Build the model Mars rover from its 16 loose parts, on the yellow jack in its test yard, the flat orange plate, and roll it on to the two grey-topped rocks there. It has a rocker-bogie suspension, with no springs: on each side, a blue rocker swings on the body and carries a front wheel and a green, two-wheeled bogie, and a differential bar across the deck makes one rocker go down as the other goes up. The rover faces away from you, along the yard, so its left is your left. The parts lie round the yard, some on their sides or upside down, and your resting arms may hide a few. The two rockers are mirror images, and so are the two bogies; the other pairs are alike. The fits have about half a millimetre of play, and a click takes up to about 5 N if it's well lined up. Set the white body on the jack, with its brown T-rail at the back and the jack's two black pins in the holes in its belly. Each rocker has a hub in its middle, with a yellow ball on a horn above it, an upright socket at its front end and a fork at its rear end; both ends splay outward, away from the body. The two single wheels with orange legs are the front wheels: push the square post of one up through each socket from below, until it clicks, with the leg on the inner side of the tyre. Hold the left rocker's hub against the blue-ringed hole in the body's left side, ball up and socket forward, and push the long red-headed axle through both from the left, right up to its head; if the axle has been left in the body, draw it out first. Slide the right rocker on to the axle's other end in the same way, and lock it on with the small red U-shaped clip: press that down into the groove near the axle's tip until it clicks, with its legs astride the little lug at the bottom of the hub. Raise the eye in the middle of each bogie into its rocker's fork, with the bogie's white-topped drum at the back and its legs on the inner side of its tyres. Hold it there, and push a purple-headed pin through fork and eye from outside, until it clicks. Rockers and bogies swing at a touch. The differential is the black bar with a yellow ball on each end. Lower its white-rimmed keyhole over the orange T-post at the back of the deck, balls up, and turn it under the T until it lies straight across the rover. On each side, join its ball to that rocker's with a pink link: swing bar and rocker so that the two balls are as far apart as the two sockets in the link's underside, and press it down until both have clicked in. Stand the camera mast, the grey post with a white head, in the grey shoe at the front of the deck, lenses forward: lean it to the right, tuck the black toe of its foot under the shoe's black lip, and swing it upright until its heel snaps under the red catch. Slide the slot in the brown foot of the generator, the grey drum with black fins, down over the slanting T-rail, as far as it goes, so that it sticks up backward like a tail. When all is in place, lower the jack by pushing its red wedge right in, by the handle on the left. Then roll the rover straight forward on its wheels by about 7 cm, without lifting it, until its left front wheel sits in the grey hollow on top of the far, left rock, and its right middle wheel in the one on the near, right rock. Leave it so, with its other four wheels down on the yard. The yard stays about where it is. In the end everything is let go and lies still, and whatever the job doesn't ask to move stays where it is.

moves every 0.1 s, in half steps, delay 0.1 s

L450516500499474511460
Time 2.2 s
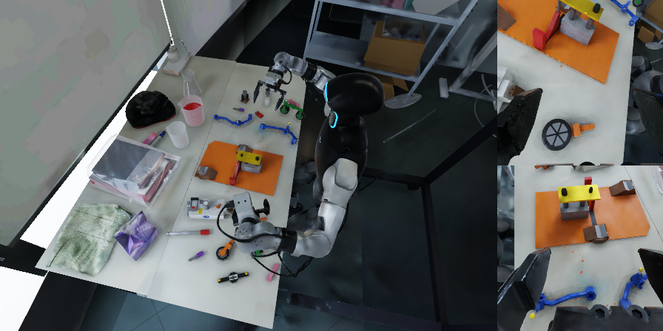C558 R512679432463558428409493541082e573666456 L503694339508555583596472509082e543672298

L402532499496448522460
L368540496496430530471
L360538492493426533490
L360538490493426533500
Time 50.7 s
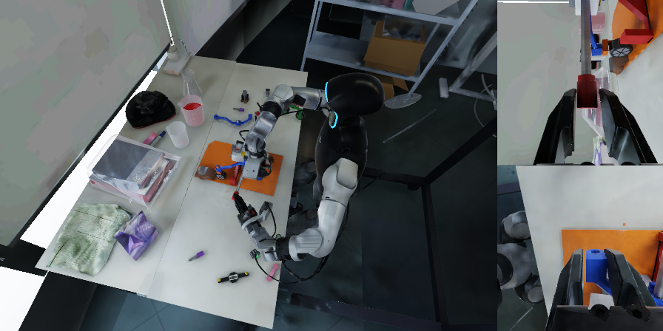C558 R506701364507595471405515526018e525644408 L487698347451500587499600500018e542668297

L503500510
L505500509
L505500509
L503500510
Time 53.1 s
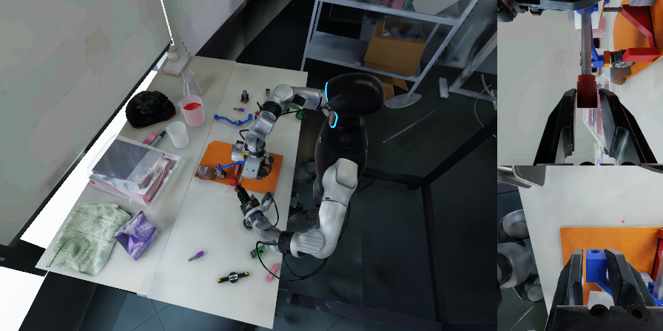C558 R505701364507596471405515527018e525644408 L489698355450500586499600499018e544669296

hold
hold
hold
R500500500500500500514
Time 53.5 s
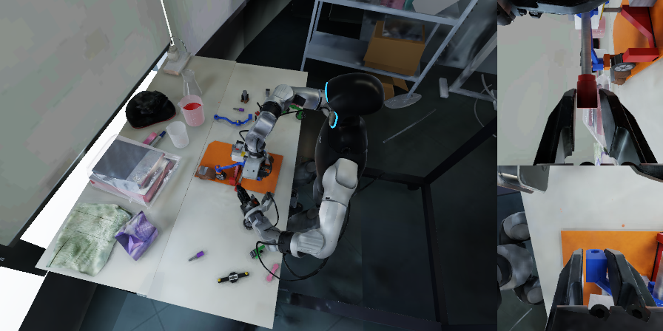C558 R505701363507595470405515526018e525644408 L489698355450500586499600499018e544669296

R499500498500500500513
R498476507500500500510
R498454515
R500440521488500501500
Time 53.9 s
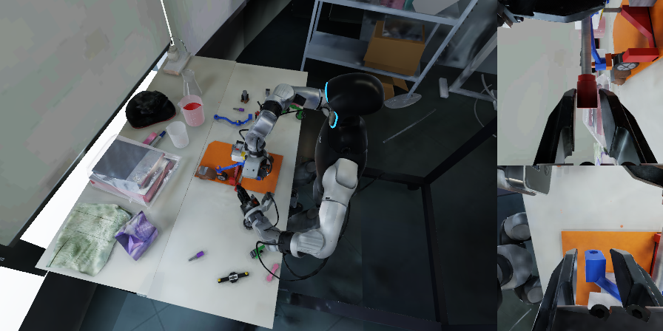C558 R505698363506595470405514526029e525642409 L489698355450500586499600499018e544669296

R502442522478500502500
R507446517454498507500
R515450510436494510500
R515468500452494507500
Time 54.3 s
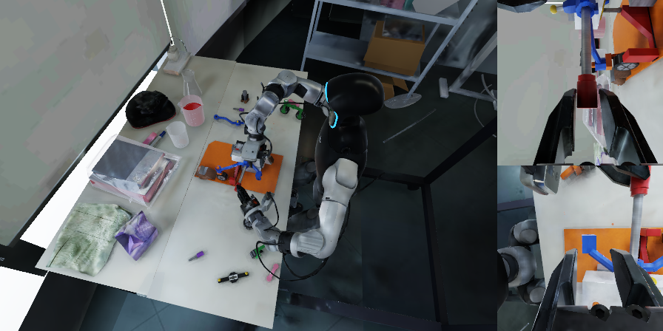C558 R503688369501589454405515527029e528639419 L489698355450500586499600499018e544669296

R515480485477492507500
R512492484492494502500
R507498494
R505500496
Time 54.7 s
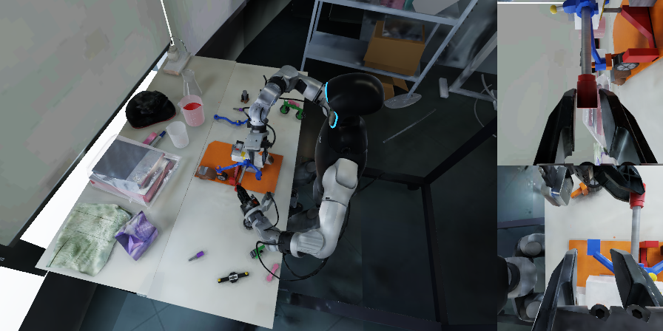C558 R505685368499581441404515522029e530642429 L489698355450500586499600499018e544669296

hold
hold
hold
hold
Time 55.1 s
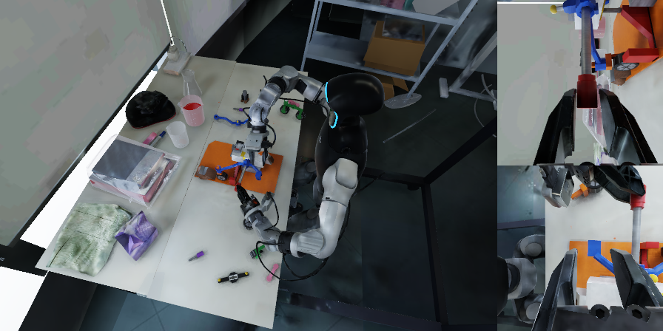C558 R505685368499580441404515522029e530642429 L489698355450500586499600499018e544669296

hold
L502500506
L503500512
L503500512
L504500513
L504500513
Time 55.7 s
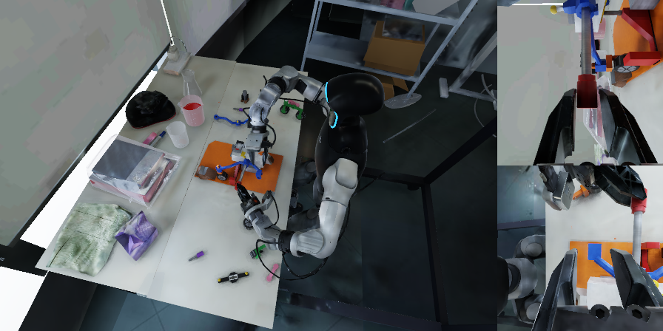C558 R505685368500580440404515522029e530642429 L489698356450500587498600499018e544669297

L505500511
L506500513
L504500515
L504502513
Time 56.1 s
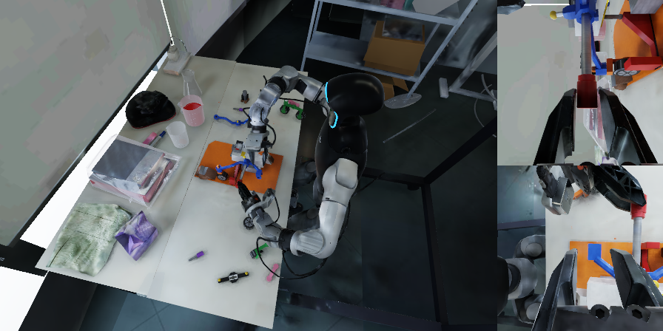C558 R505685368500580440404515522029e530642429 L490698358450500586498600498018e544670297

L503502512502502499490
L506500513
L506500513
L506498513
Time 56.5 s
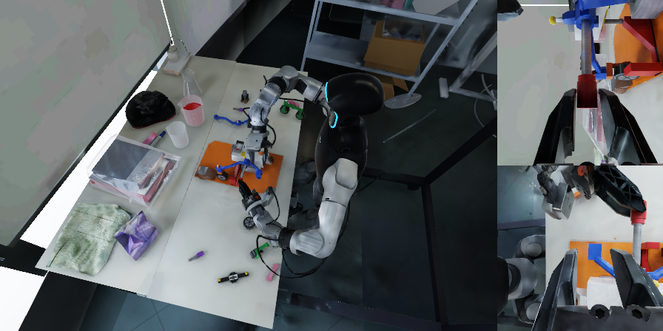C558 R505685368499580440404515522029e530642429 L490698360450500587499600499018e544671297

L506500513500504500490
L506500513
L505500509
L500500500500500500490
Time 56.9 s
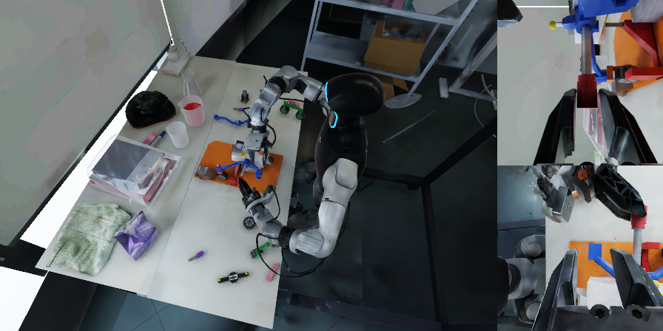C558 R505685368500580440404515522029e531642430 L490698361450500587499600499018e543671297

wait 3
R514504550497506503500 L501500502500500500514
R528508600495512505500 L500500500500500500513
R543510629494512508500 L512500482500500500510
R551510621494506508500 L521500463
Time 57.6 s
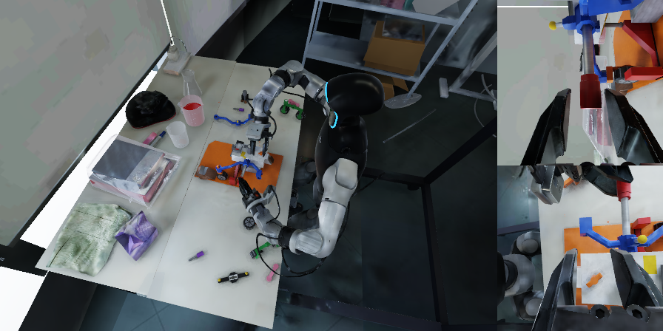C558 R507686381493579439406515530029e539643440 L490698361450500587499600499028e544670297

R545510622495506512500 L527488455498502501500
R543510623495506512500 L524474460495504504500
R541508623493506512500 L503458480476508509500
R539506624493504512500 L484450501460510513500
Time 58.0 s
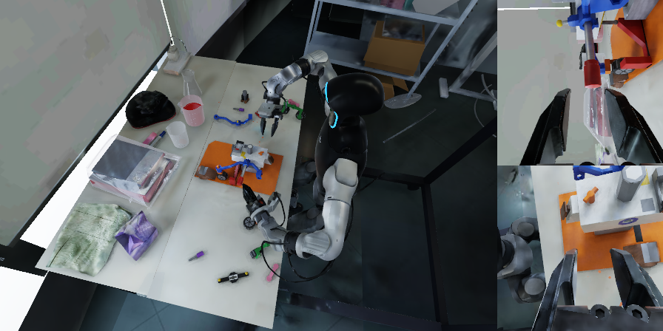C558 R515687406483575437408512539029e562643453 L494696354452504587497600494029e546664294

R538510626493506510500 L470502504454508515471
R538510633493508510500 L468560499456504515471
R525508587494504508500 L477564492469500509485
R513506540 L488536487482498503500
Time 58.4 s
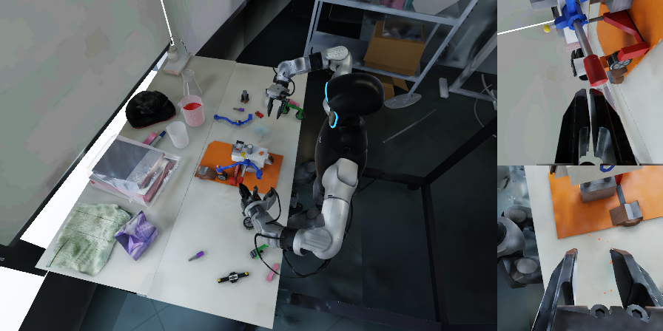C558 R521688428474571435410507544029e578640453 L490697355456521588488595472000e544661295

R507506509 L496510493492498502500
R507508504 L496504495
R507508504 L497502497
R507508504
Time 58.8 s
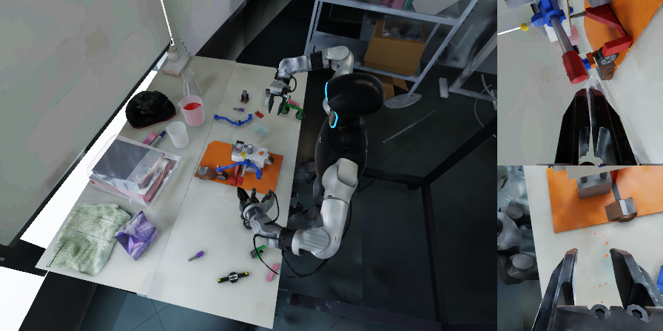C558 R521688431473570434410505543029e579640453 L489700354455525586487593467000e544662295

R505506503
R503504503
hold
hold
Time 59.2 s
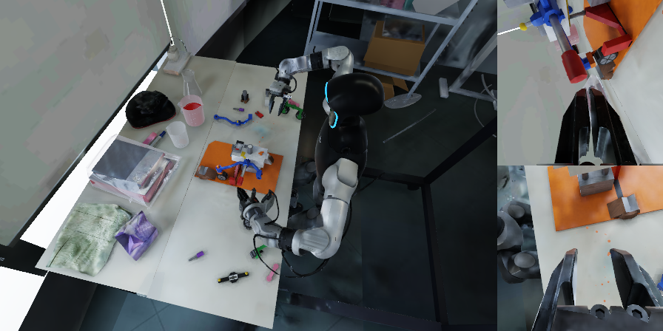C558 R522689431474570434410507543029e579640453 L489700354455525586487593466000e544662295

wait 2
L502500506
L501500512
L501498518501498502500
L500498515
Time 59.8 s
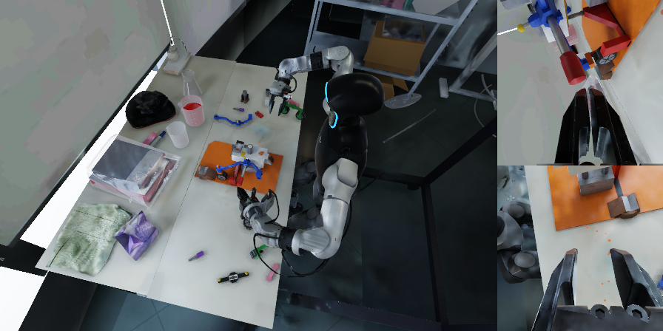C558 R522689431474570434410507543029e579640453 L489700354455526585487593465000e544662295

L502496516
L502496516
L504496515
L503494518
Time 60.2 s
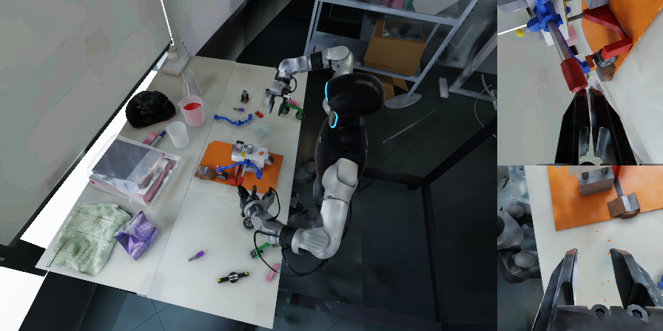C558 R522689431474570434410507543029e579640453 L489701356454526585486592464000e544663295

L506494521
L508494523506502498500
L508494521506502498500
L506494521
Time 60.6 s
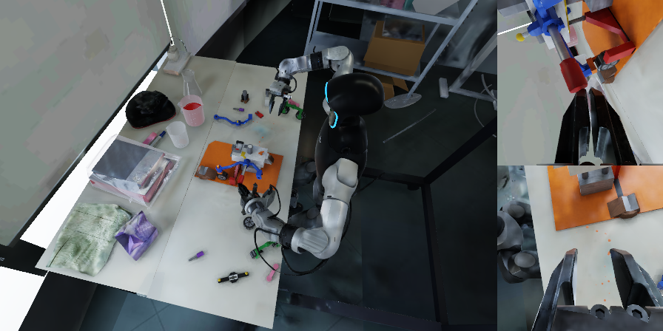C558 R522689431474570434410507543029e579640453 L490701358453526584486592464000e544664295

L506494521
L506494521
L506494521
L506492521
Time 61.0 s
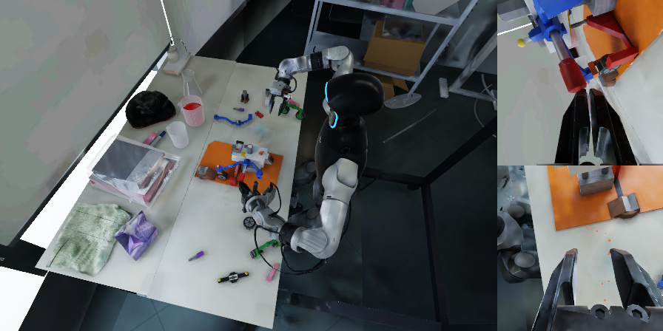C558 R522689431474570434410507543029e579640453 L490701360453526584487592464000e544665296

L506492521
L506494521
L505492519
L506492521
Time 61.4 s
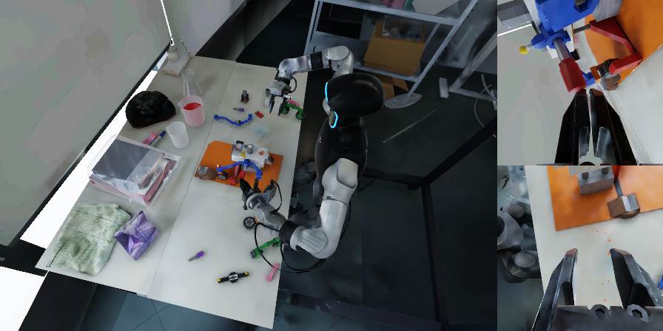C558 R522689431474570434410507543029e579640453 L491701363453526585487592464000e543666296

L506494521
L506494521
L505494519
L508494523
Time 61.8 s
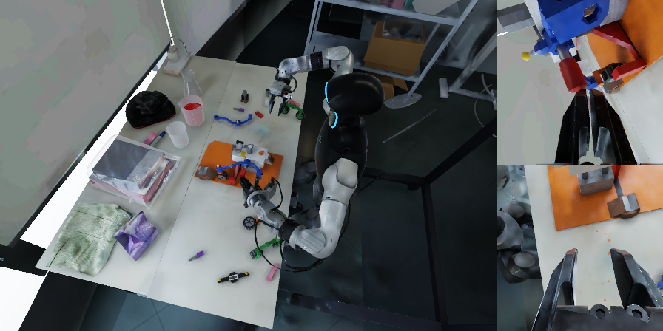C558 R522689431474570434410507543029e579640453 L491701365453526584487593465000e543667296

L508492523
L508494521
L507494517
L507494519
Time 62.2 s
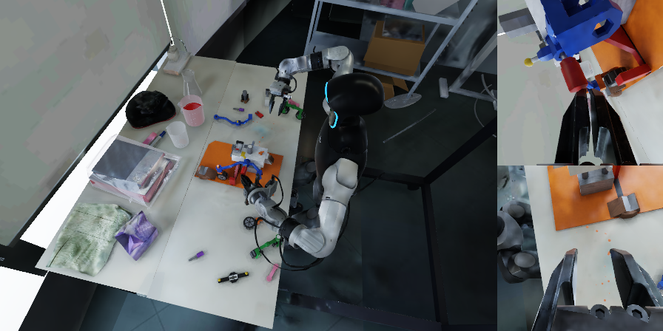C558 R522689431474570434410507543029e579640453 L492700367453526584488593465000e543668297

L506494515
L506494513
L505494509
L505494509
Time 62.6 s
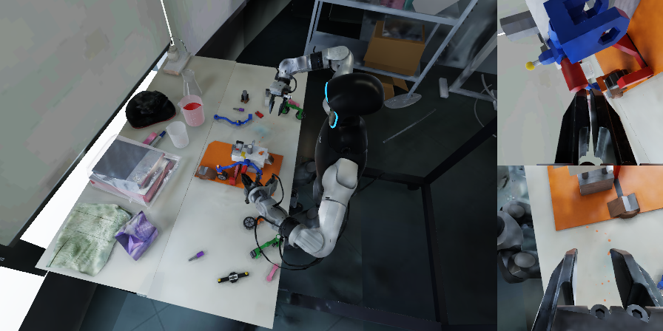C558 R522689431474570434410507543029e579640453 L492700368453526584488593465000e543668297

L505494509
L505496509
L504496507
L503498503
hold
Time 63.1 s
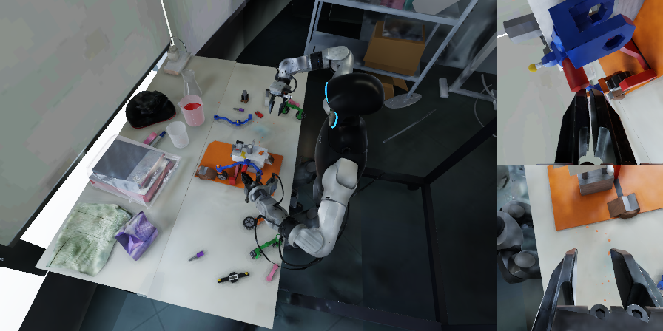C558 R522689431474570434410507543029e578640453 L493700369453525585487593466000e542668297

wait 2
R481504543523480508500 L494502479499500498500
R464506587544458517500 L488504458497500497500
R445510607559446525500 L481532447474492480535
R440512604563444526500 L479554448452486464535
R436518583566444527500 L495566447438486451524
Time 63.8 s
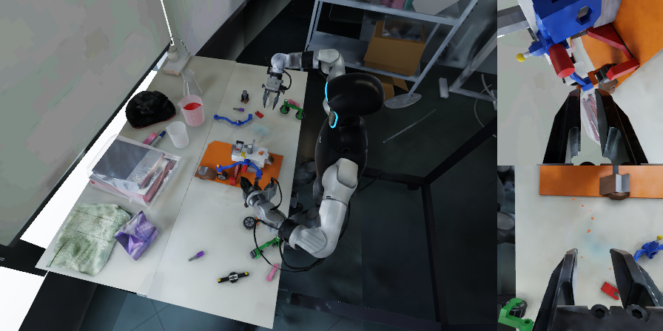C558 R516691443482582446402491519029e570644454 L491703363455535582492590457019e542665296

R432522569566444527500 L512570438435486446506
R432526553563444526500 L531558427431488447500
R428528546563444526500 L542548420431492447500
R425530536564442528500 L553526410429496449500
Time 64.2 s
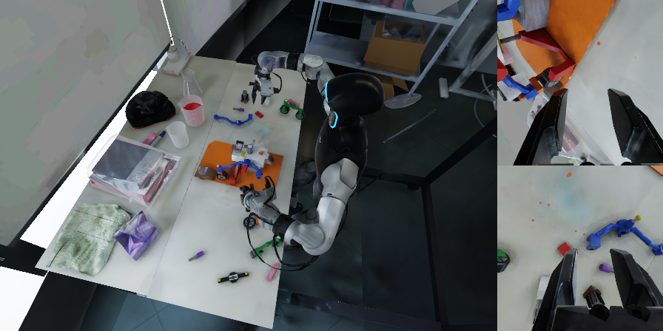C558 R504696453483595475405477478029e557650453 L494712353467576556517563425034e539660297

R424534526563442526500 L561510406428500452500
R421542508565442525500 L564488396427504454500
R417548493565442525500 L565474394427508456500
R408552468565440525500 L544480429452504470500
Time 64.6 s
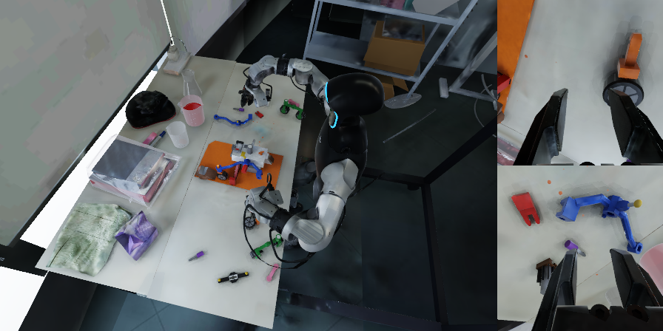C558 R491704456472596503424480438029e548653449 L503712336490598516526518405034e537656298

R400552449564440528500 L523492464479500485500
R432530465543462521500 L509500487494496493500
R465504487522482512500 L502500493
R484490501506496507500 L501502496
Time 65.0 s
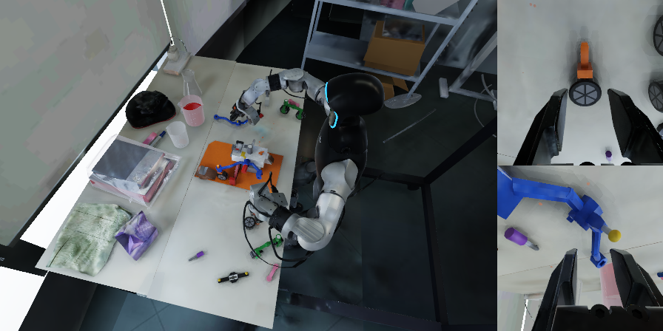C558 R479714449458589520448495415029e542657445 L507710330499600501524502403034e537654298

R488492495
R490490493
R490490493
R490490494
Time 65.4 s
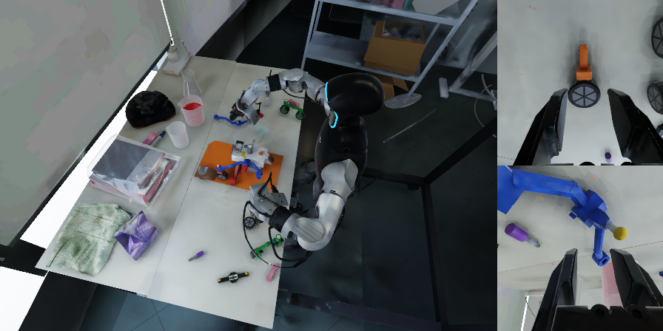C558 R479714449458588522448496415029e541657445 L507710330500600501525501403034e537654298

R493494498
R497498497
hold
hold
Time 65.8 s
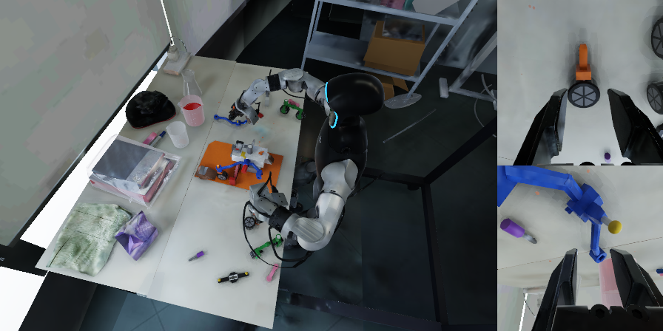C558 R478713449456587522448496414029e541657445 L507710330500600501525501403034e537655299

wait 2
R487510504502498501500 L499516502501498502500
R473522508 L495532504501496504500
R471534515 L492544502499496504500
R478540525 L491546498
R486534525 L493536496
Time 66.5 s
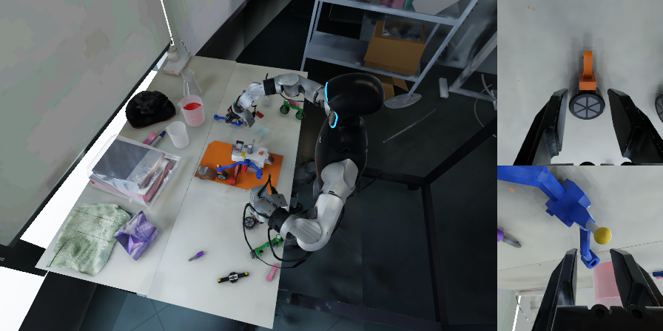C558 R473717448455587520451495413029e537659440 L508715331501600502527502404034e536657299

R492528523 L495526495
R501518516 L497514497
R505508517 L497506497
R508504512502502499470 L497502497499502502466
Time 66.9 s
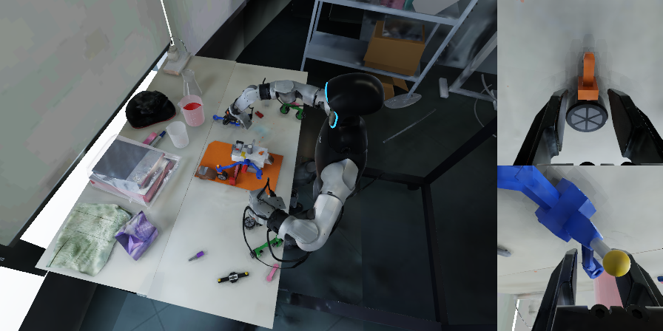C558 R470721449454587521450494413029e533662436 L507719330500600502528502404034e536659299

R507504510502502499470 L498500499499502502466
R506504507502502499485 L498500499499500502480
R506504507501502498491 L499500498501500502483
R504504505499502498491 L500500500500502500483
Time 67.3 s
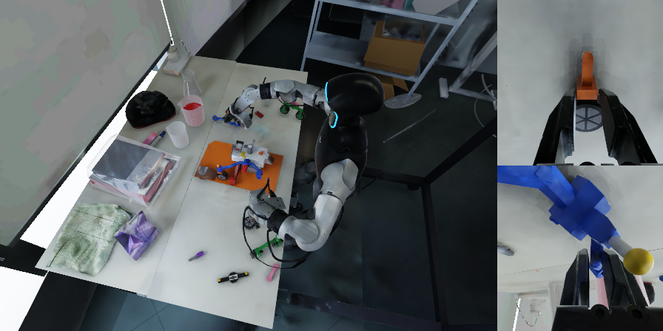C558 R470721450454586521450495413010e534662436 L507720330500600502528502404017e536659299

R504504505499502498491 L500500500500502500483
R502492501 L499488498
R504480499 L500476500
R501452496 L498450501
